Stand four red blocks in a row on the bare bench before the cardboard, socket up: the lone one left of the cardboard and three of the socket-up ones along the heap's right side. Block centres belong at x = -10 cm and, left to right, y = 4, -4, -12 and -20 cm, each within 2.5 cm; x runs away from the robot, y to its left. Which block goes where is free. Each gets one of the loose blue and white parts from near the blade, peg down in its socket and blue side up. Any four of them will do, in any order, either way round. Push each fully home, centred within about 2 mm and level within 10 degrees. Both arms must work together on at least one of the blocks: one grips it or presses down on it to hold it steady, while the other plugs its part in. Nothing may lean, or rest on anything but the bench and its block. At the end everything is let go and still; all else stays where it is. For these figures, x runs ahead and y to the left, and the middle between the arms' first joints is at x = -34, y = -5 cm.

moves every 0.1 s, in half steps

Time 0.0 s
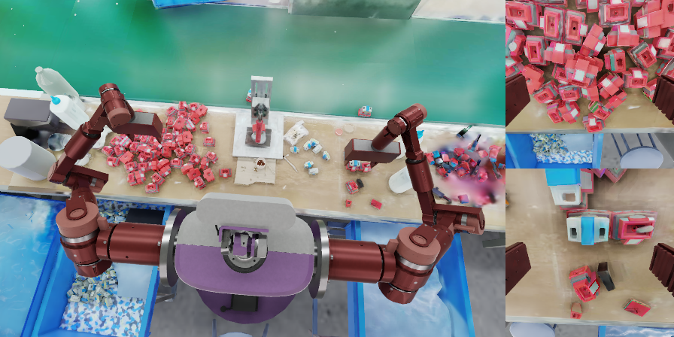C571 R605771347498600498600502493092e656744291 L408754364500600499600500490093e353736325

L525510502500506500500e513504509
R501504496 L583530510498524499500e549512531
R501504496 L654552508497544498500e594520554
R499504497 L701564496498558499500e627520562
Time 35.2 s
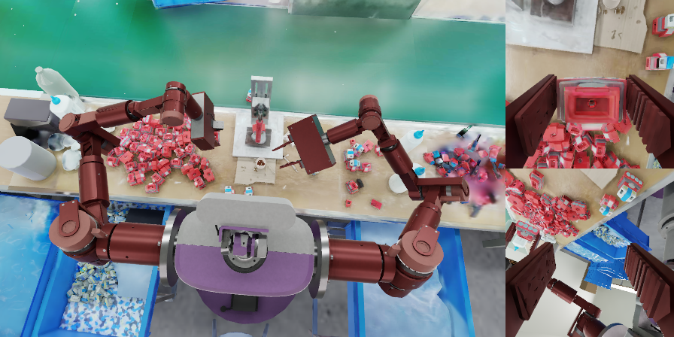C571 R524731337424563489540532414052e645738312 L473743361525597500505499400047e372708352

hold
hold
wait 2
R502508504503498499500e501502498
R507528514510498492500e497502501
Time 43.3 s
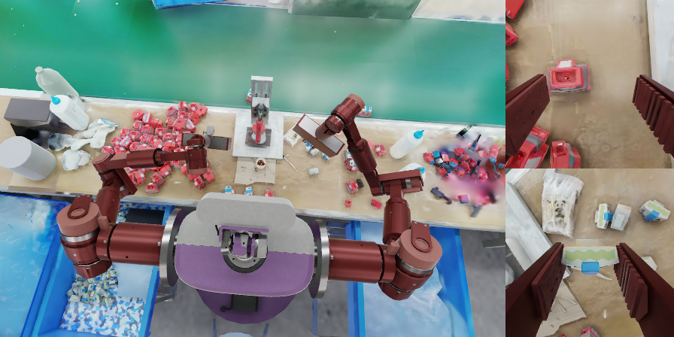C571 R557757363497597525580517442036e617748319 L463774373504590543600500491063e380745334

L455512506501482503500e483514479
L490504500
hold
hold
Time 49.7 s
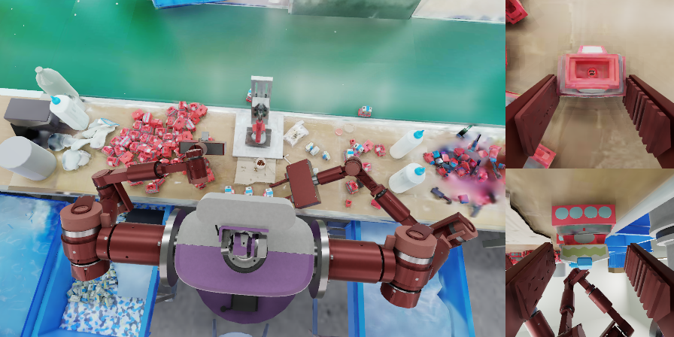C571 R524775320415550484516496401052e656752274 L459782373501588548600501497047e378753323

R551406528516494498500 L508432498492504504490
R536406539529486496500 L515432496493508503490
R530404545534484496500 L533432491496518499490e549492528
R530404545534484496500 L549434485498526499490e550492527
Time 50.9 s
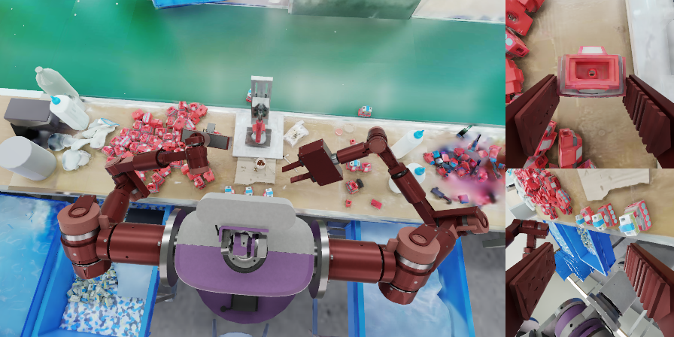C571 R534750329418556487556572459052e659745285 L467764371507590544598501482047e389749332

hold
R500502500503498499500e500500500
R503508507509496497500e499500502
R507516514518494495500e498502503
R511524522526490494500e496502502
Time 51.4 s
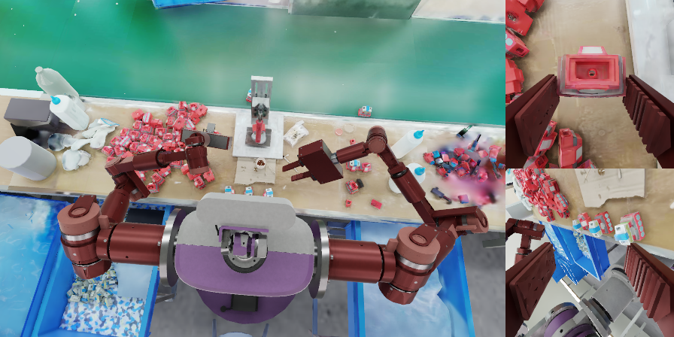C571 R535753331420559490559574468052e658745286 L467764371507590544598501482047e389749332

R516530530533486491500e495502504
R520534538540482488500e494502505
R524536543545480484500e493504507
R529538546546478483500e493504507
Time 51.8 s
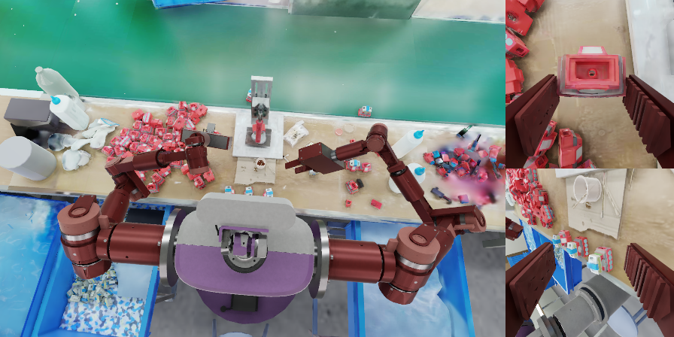C571 R539760340427569498569573500052e657746287 L467764371507590544598501482047e389749332

R533538551545476480500e493504507
R536538554547474477500e492504509
R539536556547472474500e493504507
R542534555544472474500e493504507
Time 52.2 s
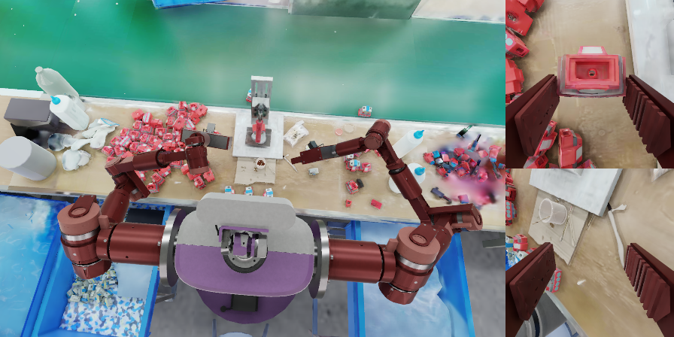C571 R547768351439579511576553538052e655746289 L467764371507590544598501482047e389749332

R543530554542472473500e494504505
R544528552538472473500e493504507
R544524549534472472500e492504509
R543518546528476473500e492504509
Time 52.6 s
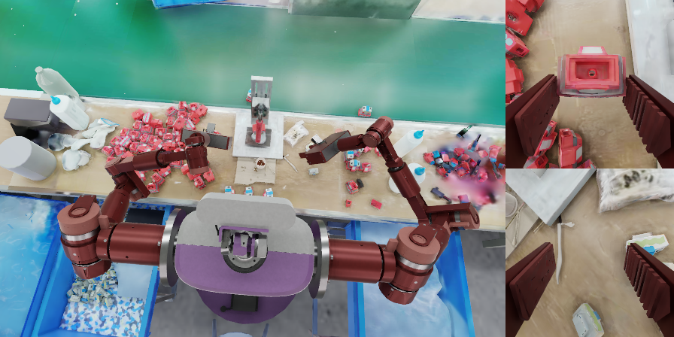C571 R557774362453585522573524564052e654747290 L467764371507590544598501482047e389749332

R541514540524478475500e494502505
R535512534522480479500e495502504
R528510526517484482500e496502502
R521506519512488486500e495502504
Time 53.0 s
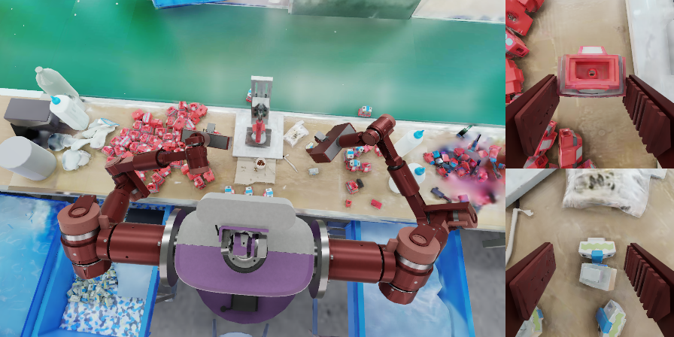C571 R564776368462588529565503576052e653747291 L467764371507590544598501482047e389749332

R511502512506494492500e498500503
R504500505e499500502
hold
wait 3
L516500498500506500490e507496505
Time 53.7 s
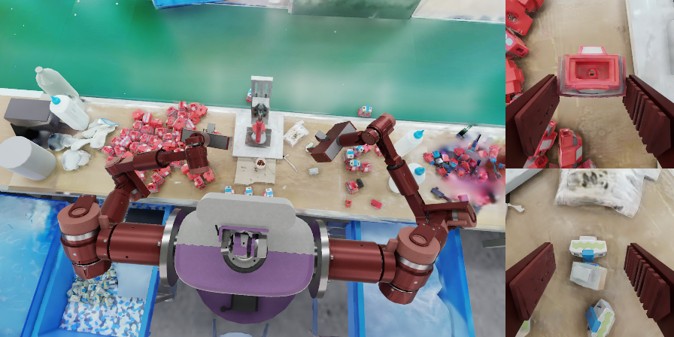C571 R565776369464588530564500577052e653748291 L468764371507590543598501482047e390749333

L557502491501520498490e516488516
L607504474503542495490e528478526
L647506455505560496490e538468536
L671510430505570496490e551458547
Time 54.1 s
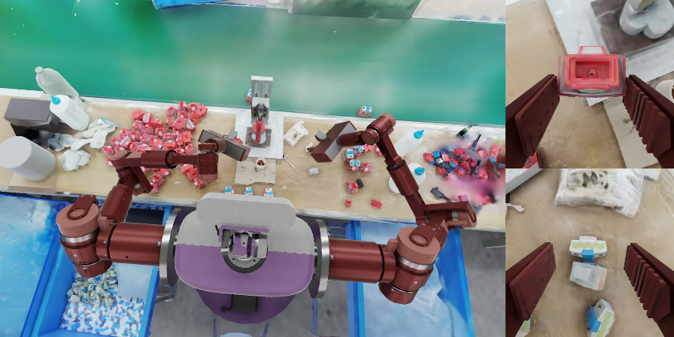C571 R565776369464588530564500577052e653748291 L492766363524589540586500449047e396744338

L678518406506578495490e557448548
L667528386503580495490e556444545
L646536374502578497490e560442543
L618540372503572499490e559440538
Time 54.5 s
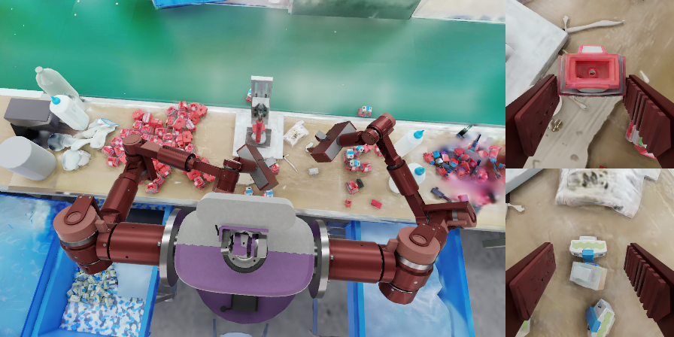C571 R565776369464588530564500577052e653748291 L525773338545587521544500410047e407733347

L588544381503564499490e553444532
L562542402500552500490e544452525
L537536428500536500490e533464515
L519522457500520500490e520478509
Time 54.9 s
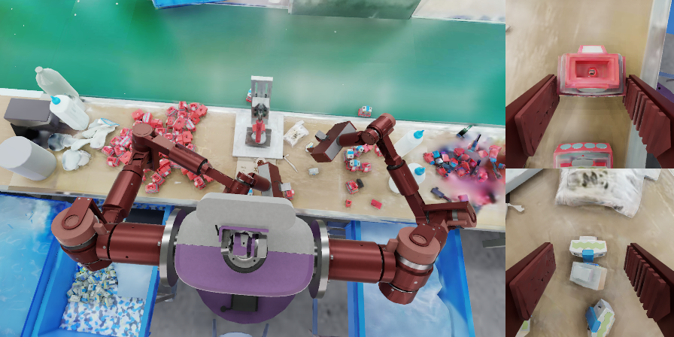C571 R565776369464588530564500577052e653748291 L537781319549587505512500401047e415724352

L507508486500508500490e509490504
hold
hold
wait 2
L500508500e501504498
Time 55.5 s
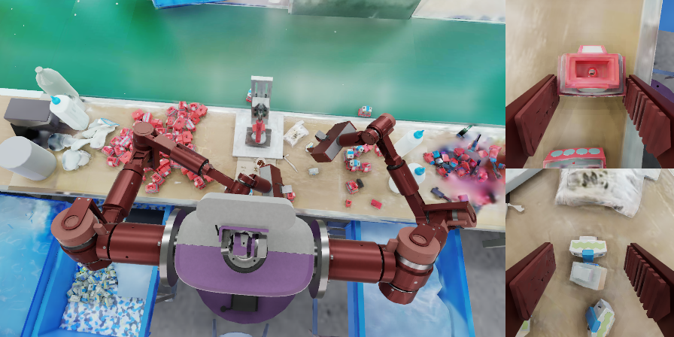C571 R565776369464588530564500577052e653748291 L537781318550587504509500400047e416723352

L501524498e499512494
L501528498e500512493
L501514498e501508496
hold
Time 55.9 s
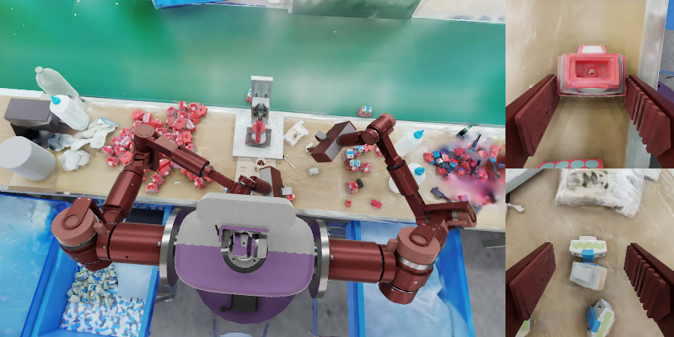C571 R565776369464588530564500577052e653748291 L538785318550587504509500400047e416725351

hold
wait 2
R497510501502502501500
R493518503502504504500
R493522503
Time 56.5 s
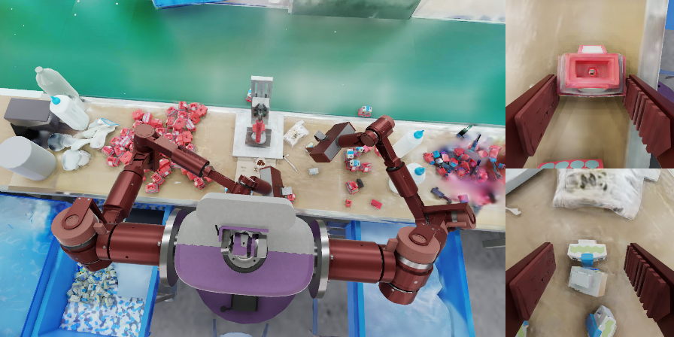C571 R564778370463587531565500576052e652749290 L538785318550587504509499400047e416725351

R494522501502502501500
R494522501
R496522502
R496520502
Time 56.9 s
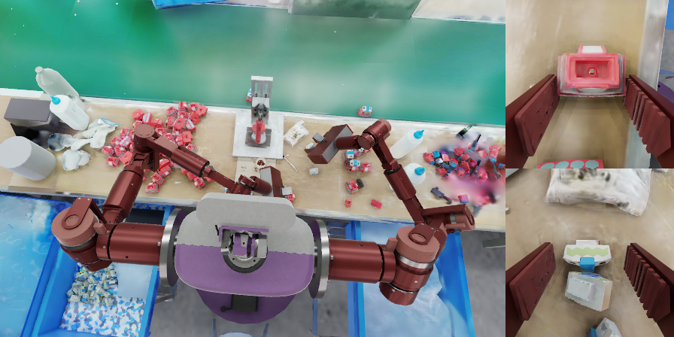C571 R563782370463587532566500575052e652750288 L538785318550587504509499400047e416725351

R496518502
R499510502500500500471
R500502500500500500471
R500500500500500500487
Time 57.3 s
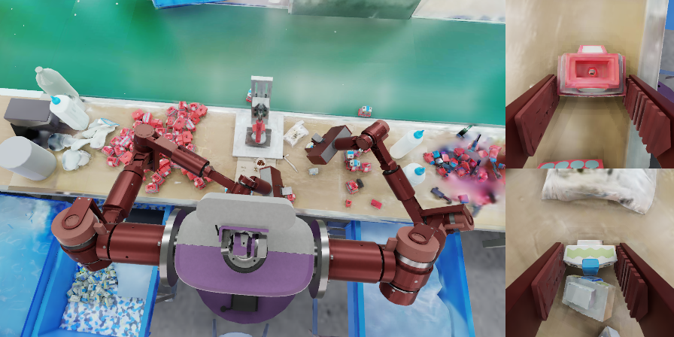C571 R563784371463587532566500575036e652750288 L538785318550587504509499400047e416725351

R500500500500500500487
R498500499500500500487
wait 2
R500452500
R500406500
R484398477493512507490
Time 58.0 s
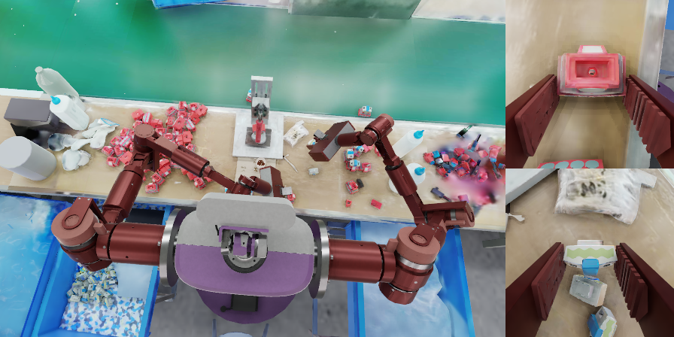C571 R563773370463587532568502574036e651749292 L538785318550587504509499400047e416725351

R472410449485524514490
R480450465473556522490
R495488489463584530490e457536495
R500500500459592532490e453542487
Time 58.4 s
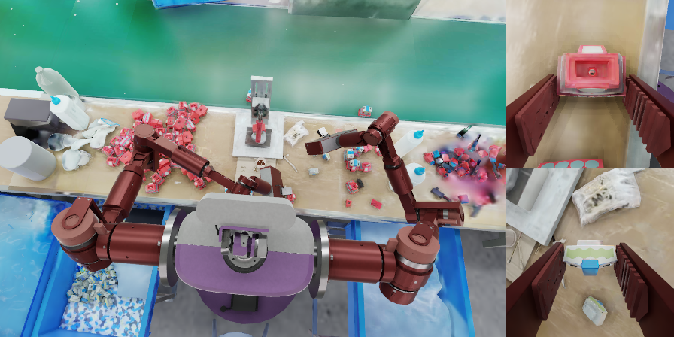C571 R560764364461587530590529531036e645752295 L538785318550587504509499400047e416725351

R498502499458592534490
R497500498459592532490
R497502498459592532490
R497500501478552519490
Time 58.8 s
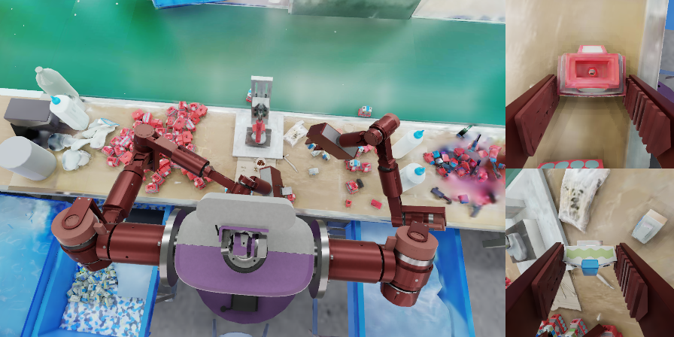C571 R559764364461587530580548464036e636758293 L538785318550587504509499400047e416725351

R498500499495510504490
hold
hold
hold
R498502496499502502490e500500500
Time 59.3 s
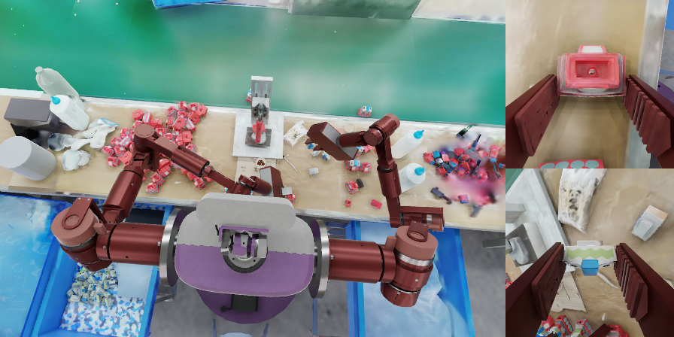C571 R559764364461587530577549459036e635759292 L538785318550587504509499400047e416725351

R492504490495504504490e506498499
R488508482490508508490e511496498
R482512473486512510490e517494492
R477516463479516513490e522494489
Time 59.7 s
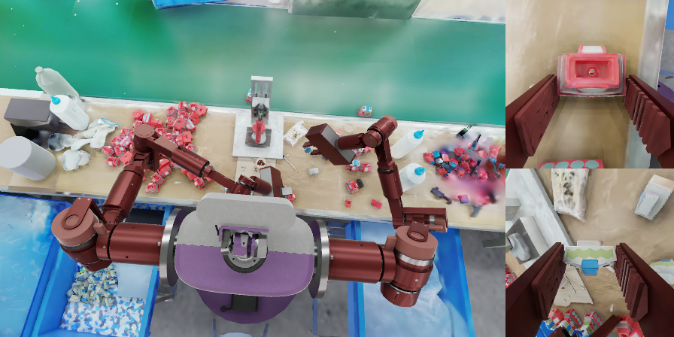C571 R556766359457587525570550449036e638758291 L538785318550587504509499400047e416725351

R474520453474520516490e526492486
R473520448472522517490e531490483
R473520440467524516490e531488483
R475520434462528517490e532488481
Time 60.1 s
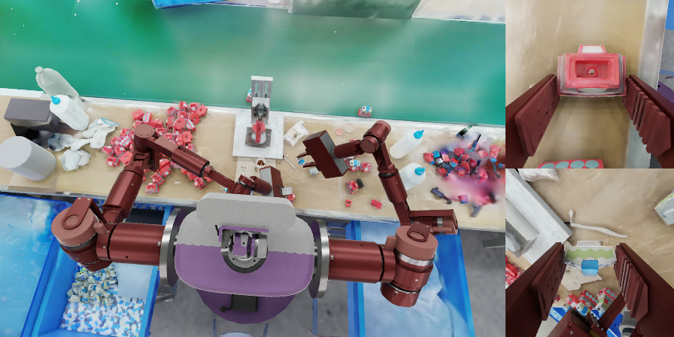C571 R551769350451586516555545430036e643757288 L538785318550587504509499400047e416725351

R475518430458528515490e533486479
R477516427457528514490e533486479
R479514428455530513490e533486476
R484512431454530510490e533484476
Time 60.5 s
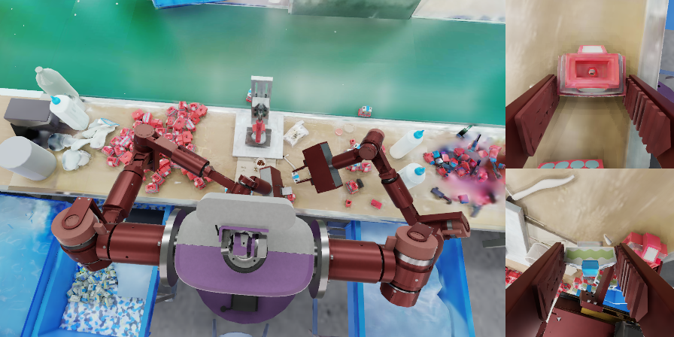C571 R546773335443582500533523408036e650754283 L538785318550587504509499400047e416725351

R486508435456528508490e529484479
R489504442459524506490e526486479
R492502448465522505490e522488481
R495502458469518503490e518490484
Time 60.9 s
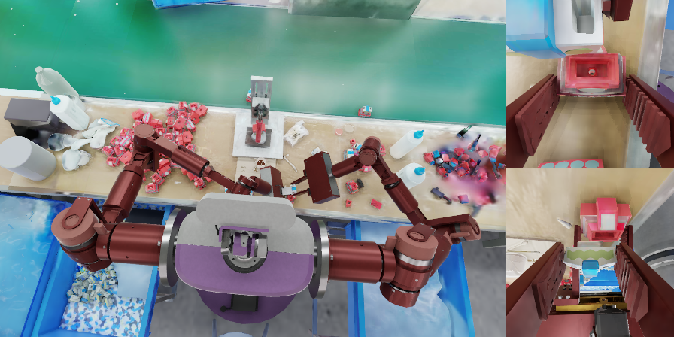C571 R543773322437577488513495401036e655751279 L538785318550587504509499400047e416725351

R496502471477514501490e512492489
R497500483487508501490e507496493
R500500493e504498498
hold
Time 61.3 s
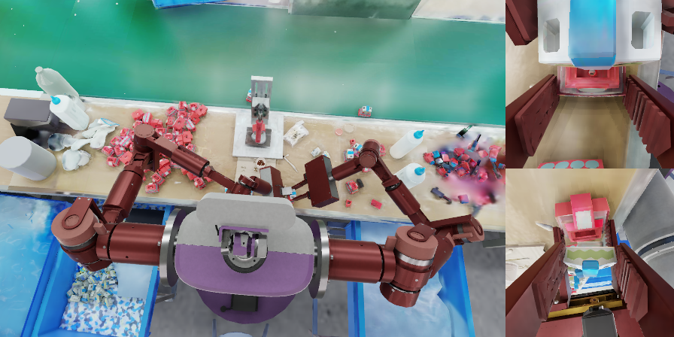C571 R542774318436575483507484402036e657750278 L538785318550587504509499400047e416725351

hold
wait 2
R498504499499500502490e499502497
R497510501497498505490e499504494
R497512501497496505490e499504494
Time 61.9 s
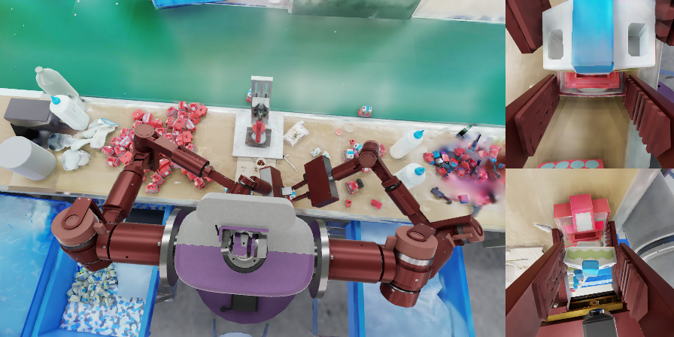C571 R542775318434573482509483402036e657750277 L538785318550587504509499400047e416725351

R498506499e498502499
hold
hold
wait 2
R497504501499500502490e499500497
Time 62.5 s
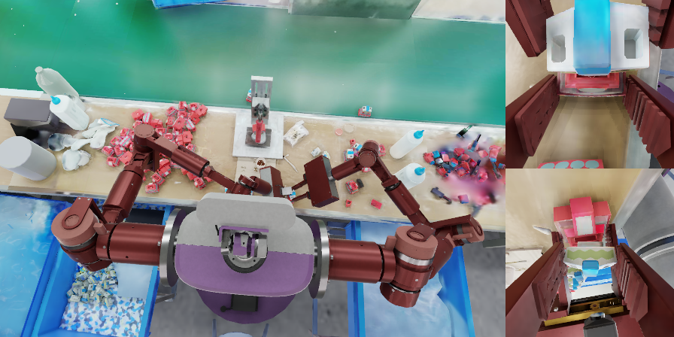C571 R542776318434573481509483402036e657750277 L538785318550587504509499400047e416725351

R491514503499500504490e501502496
R491516503e500502493
R494508501e501502496
hold
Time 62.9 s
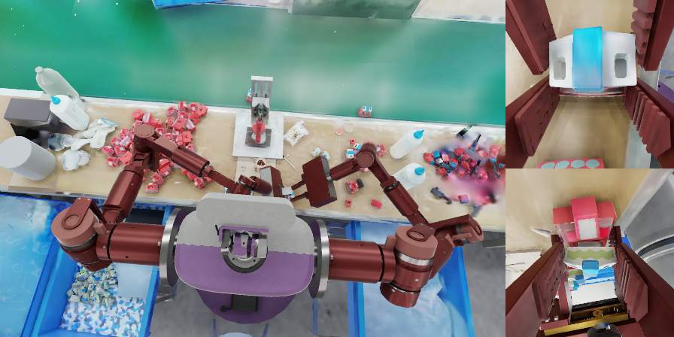C571 R541777318433571481510483402036e657751276 L538785318550587504509500400047e416725351

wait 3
R499502502e499500497
R498502503499500502490e498502499
R497502505e498502499
Re498502499
hold
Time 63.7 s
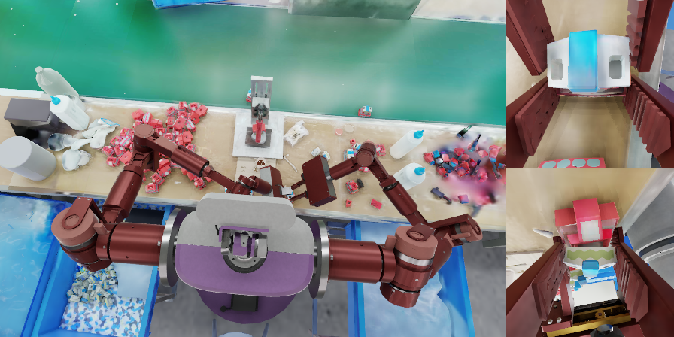C571 R540778319432571480510482402036e657751275 L537785318550587504509499400047e416725351

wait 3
R501504498507500507490e512498475
R507512497521500515490e529490435
R511514495524500514490e532486428
R508510496510502507490e517492461
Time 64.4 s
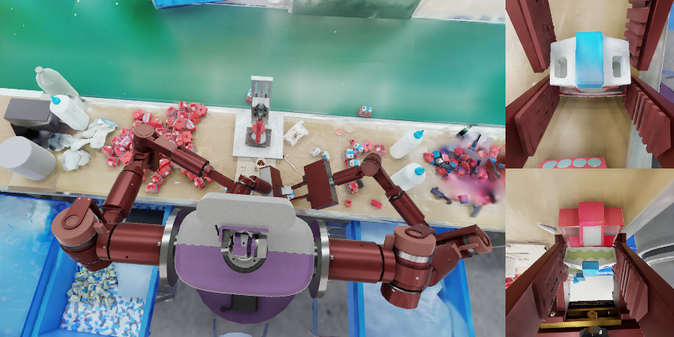C571 R541779319426566488511495401036e661749267 L537785318550587504510499400047e416725351

R504506498
hold
hold
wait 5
R501502498500500500517 L500500500500500500516
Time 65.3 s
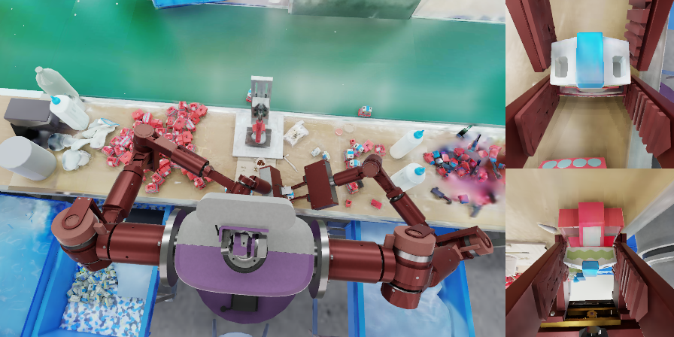C571 R541779319425566489511496401041e661749266 L537785318550587504510500400051e416725351

R501502498500500500517 L500500500500500500516
R501502498498500499507 L500500500500500500508
hold
R527462504 L471462497
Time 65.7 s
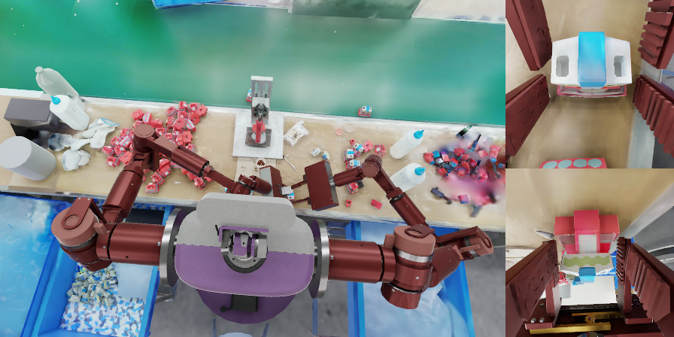C571 R542779318426566488511494401052e662748266 L536784318550587504509500400063e415724352

R555424508 L443424495
R564416524503500492500 L440414510500500507500
R560424533504500483500 L445420521499500516500e491452520
R555424537505500482500e498482564 L447418524499500519500e499452519
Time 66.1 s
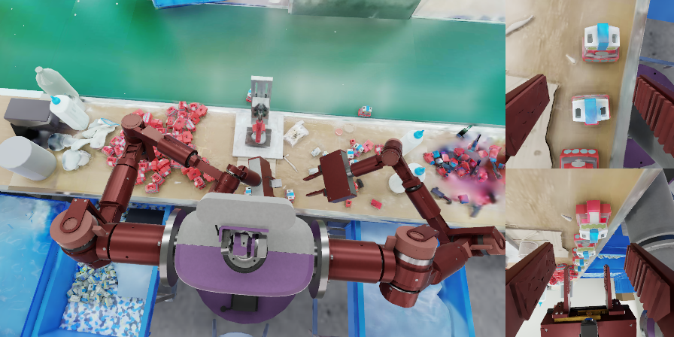C571 R554763323431572489510495401052e666742272 L524767320543590504510500400063e411715356

R555422537505500482500e494482569 L447418522498500518500
R555422537504500481500 L445418523498500518500
R553422539504500481500 L444420525499500519500
R530454523502498489500 L468452515500500510500
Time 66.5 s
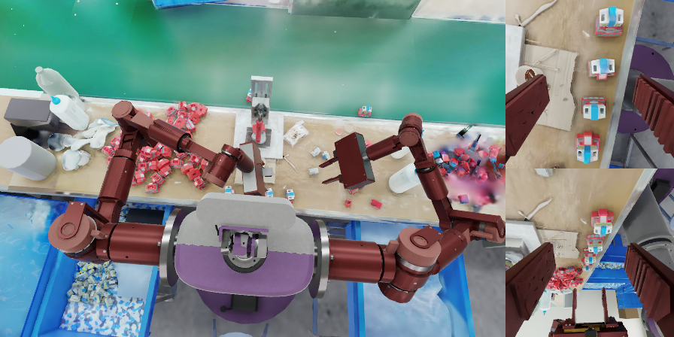C571 R565748330441580491510496401052e665737285 L513751325531595503509500400063e410704359

R509486508 L492486504e503498499
Le504510498
hold
hold
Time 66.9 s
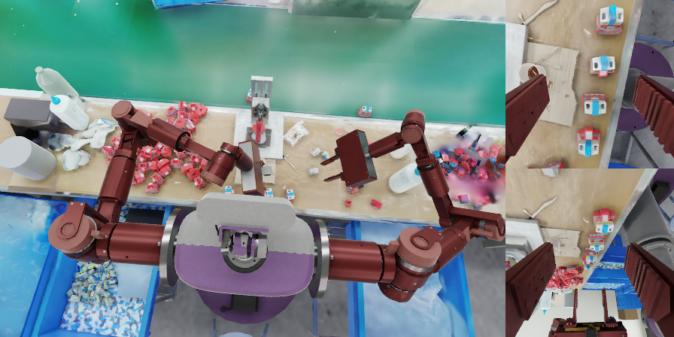C571 R566747330441581491510496401052e665736287 L513751325531595502509499400063e410703360

hold
hold
hold
hold
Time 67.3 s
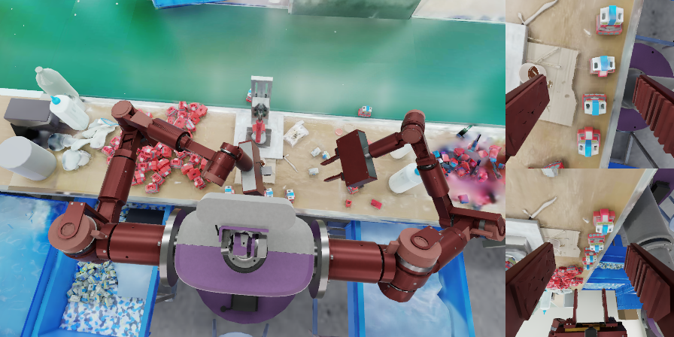C571 R566747330441581491510496401052e665736287 L513751325531595502509499400063e410703360

hold
hold
hold
hold
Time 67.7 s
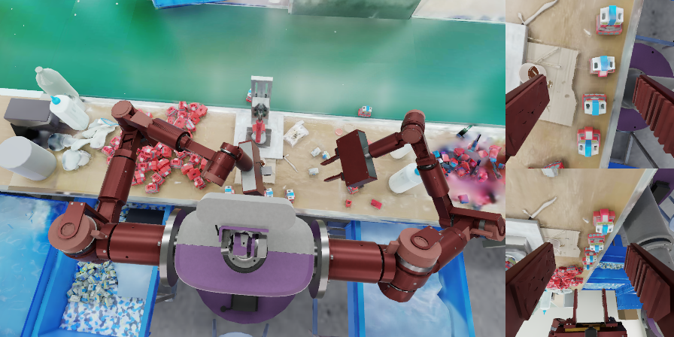C571 R566747330442581491510496401052e665736287 L513751325531595502509499400063e410703360

hold
hold
hold
hold
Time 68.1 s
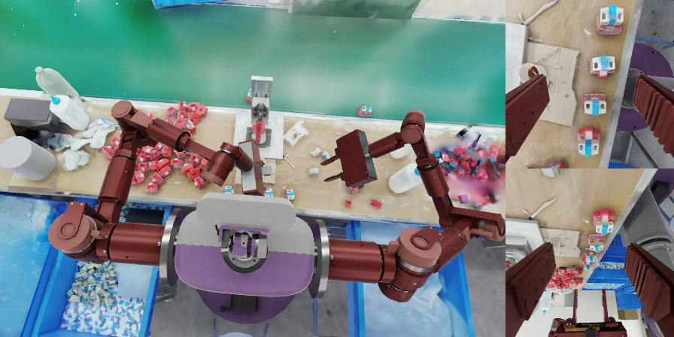C571 R566747330442581491510496401052e665736287 L513751325531595502509499400063e410703360

done
